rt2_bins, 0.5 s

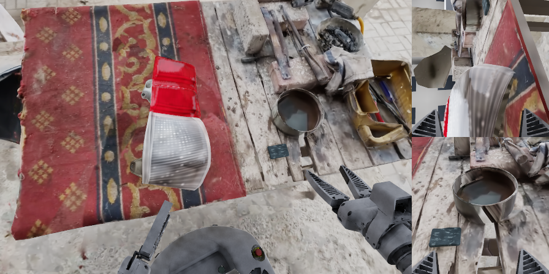R 325 -395 107, 74 -22 -64, -29 -96 0, 89. L 414 23 92, 66 -73 -20, -14 15 -98, 93. Base. Camera 360 6 715, 28 -23 -93, -44 -89 9

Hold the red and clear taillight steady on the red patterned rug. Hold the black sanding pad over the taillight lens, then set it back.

0 128 128 128 128 128 128 63 128 128 128 128 128 128 57 143 141 135
